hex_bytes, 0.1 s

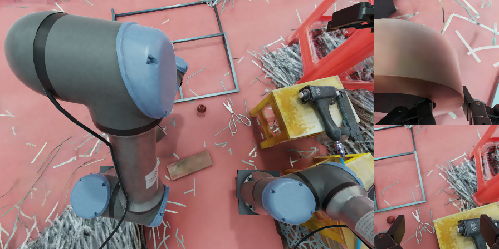R 343 340 292, 1 88 47, 100 0 -1, 87. L -186 855 245, -50 75 -43, -65 1 76, 36. Camera 945, 0 97 23, 100 0 0

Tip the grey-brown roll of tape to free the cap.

8008008008008008000177C97E87FE7F98F4801FF2
